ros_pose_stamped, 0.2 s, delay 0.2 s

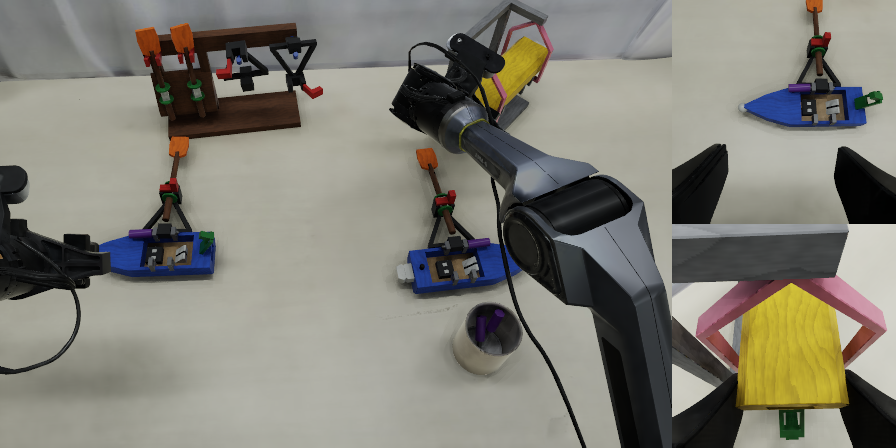R 561 -218 91, 52 -49 -70, -68 -73 0, 58. L 269 292 193, 57 -1 -82, -2 -100 0, 70. Camera -12 7 713, 52 -2 -85, -2 -100 2
right_pose: {position: {x: 0.5610, y: -0.2176, z: 0.0907}, orientation: {x: 0.857, y: -0.338, z: 0.361, w: 0.142}}
right_gripper: {position: 0.0580}
left_pose: {position: {x: 0.2693, y: 0.2919, z: 0.1934}, orientation: {x: 0.955, y: -0.009, z: 0.298, w: 0.004}}
left_gripper: {position: 0.0695}

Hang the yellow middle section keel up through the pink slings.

right_pose: {position: {x: 0.5608, y: -0.2176, z: 0.0807}, orientation: {x: 0.860, y: -0.334, z: 0.361, w: 0.139}}
right_gripper: {position: 0.0457}
left_gripper: {position: 0.0705}
